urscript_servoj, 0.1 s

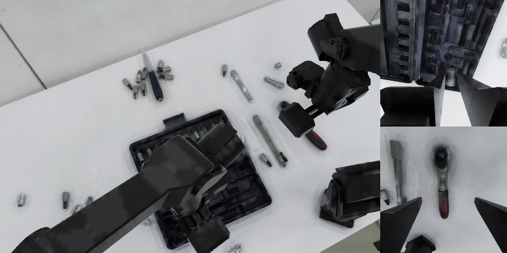R joints -59 76 43 -59 0 -22, 181 -358 45, -3 0 -100, 14 -99 0, 86. L joints -2 110 83 -63 0 11, 122 -20 57, 0 2 -100, -99 -17 0, 15. Camera -5 26 703, 39 -18 -90, -43 -90 0
servoj([-1.0367, 1.3205, 0.7519, -1.0243, 0.0068, -0.3903]) # right
rq_move(0) # right
servoj([-0.0337, 1.9244, 1.4411, -1.1014, -0.0046, 0.1853]) # left
rq_move(211) # left

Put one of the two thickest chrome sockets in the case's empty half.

servoj([-0.0361, 1.9277, 1.4245, -1.0831, -0.0051, 0.1848]) # left
rq_move(255) # left
